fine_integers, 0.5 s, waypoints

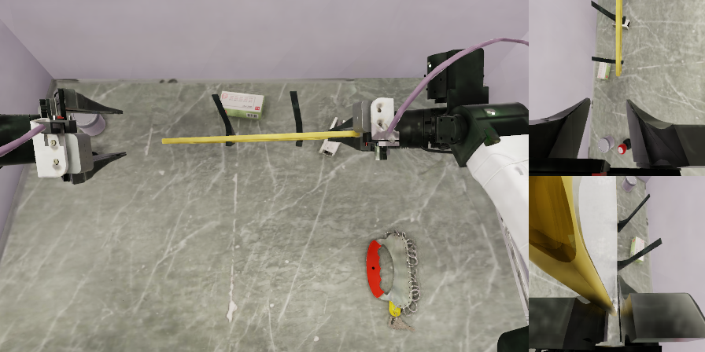R 445 -122 245, 15 92 -36, 88 4 47, 8. L 392 207 330, 34 -81 -47, -84 -4 -54, 55. Camera 147 -9 746, 40 1 -92, 1 -100 -1
44474,-12215,24461,-12696,-18564,-14004,798,39239,20701,32989,15150,-19798,14415,5515

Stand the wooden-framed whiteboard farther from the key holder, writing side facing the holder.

43165,-11547,27740,-11885,-18124,-14439,0,38987,19988,32581,14809,-19187,14262,5578
